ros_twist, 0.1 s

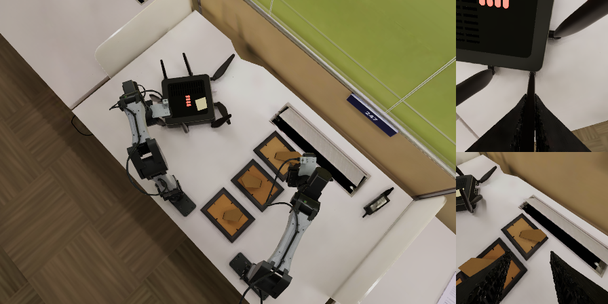R 409 -58 211, 50 50 -70, 68 -73 -3, 61. L 160 512 110, 21 -2 -98, -51 -86 -9, 13. Camera 38 -50 1384, 18 18 -97, 71 -70 0

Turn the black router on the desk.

right_twist: {linear: {x: 0.000, y: 0.000, z: 0.000}, angular: {x: 0.00, y: 0.00, z: 0.00}}
right_gripper: {position: 0.060}
left_twist: {linear: {x: 0.018, y: -0.122, z: 0.004}, angular: {x: -0.01, y: 0.03, z: 0.44}}
left_gripper: {position: 0.000}
